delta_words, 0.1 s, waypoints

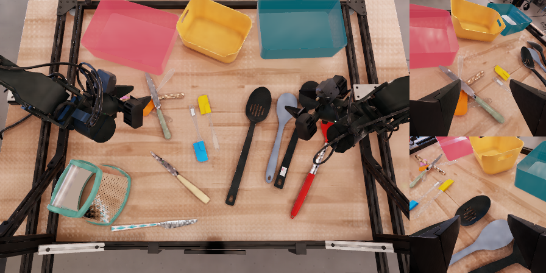R 238 710 290, -63 60 49, 67 10 74, 59. L -169 693 302, 61 58 54, 77 -30 -56, 60. Camera 831, 0 96 27, 100 0 0

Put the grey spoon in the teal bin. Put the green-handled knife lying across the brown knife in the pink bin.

R left 7 down 24 near 18 tipnear 14 cw 17 tipright 10 close 12 L right 17 down 27 near 17 tipnear 14 ccw 13 tipleft 11 close 13
